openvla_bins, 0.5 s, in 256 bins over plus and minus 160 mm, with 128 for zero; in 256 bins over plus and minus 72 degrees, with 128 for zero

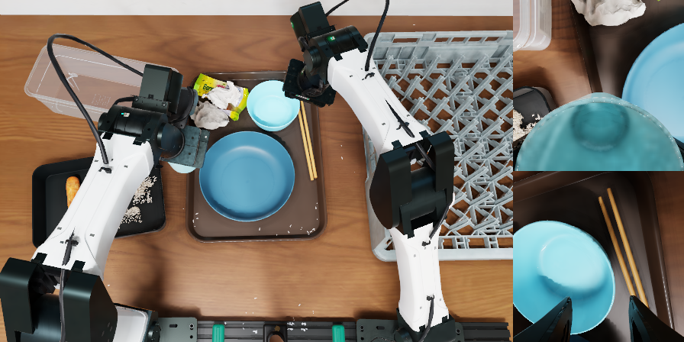R 93 -161 909, -15 12 98, 95 27 11, 36. L -144 -48 812, 6 2 100, 98 19 -7, 73. Camera 907, -1 -33 -94

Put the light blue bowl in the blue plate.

128 128 127 128 128 128 99 128 128 127 128 128 128 91
